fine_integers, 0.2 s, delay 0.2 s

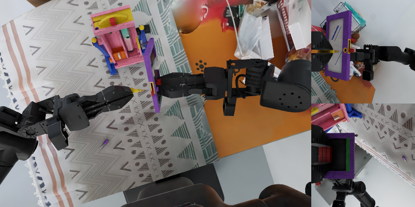R 311 -92 218, 27 94 -22, -58 34 74, 32. L 317 6 246, 6 -98 -19, -78 7 -62, 6. Camera 271 -55 808, -1 -1 -100, -31 -95 1
31123,-9155,21815,-4464,20275,14539,3176,31734,630,24568,9534,-18609,15860,558

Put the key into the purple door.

31126,-9155,21838,-4454,20273,14547,12,31690,-354,25210,9291,-18606,16127,0
